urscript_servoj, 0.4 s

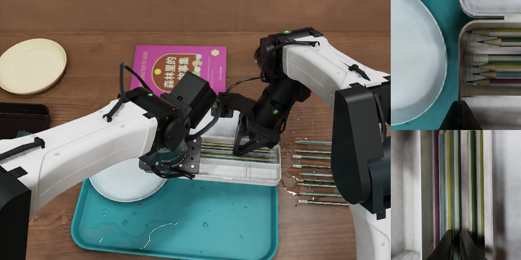R joints 15 131 103 -76 -31 -70, 350 -62 79, -33 45 -83, 92 -5 -39, 7. L joints -35 103 70 -47 -8 -31, 312 61 91, 23 1 -97, -6 -100 -2, 2. Camera 1 -14 729, 52 5 -85, 4 -100 -4
servoj([0.2660, 2.2790, 1.7918, -1.3196, -0.5412, -1.2206]) # right
rq_move(235) # right
servoj([-0.6140, 1.7956, 1.2263, -0.8149, -0.1411, -0.5344]) # left
rq_move(249) # left

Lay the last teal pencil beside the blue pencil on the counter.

servoj([0.2670, 2.2836, 1.7864, -1.3121, -0.5460, -1.2194]) # right
rq_move(237) # right
servoj([-0.6140, 1.7956, 1.2263, -0.8149, -0.1421, -0.5364]) # left
rq_move(255) # left
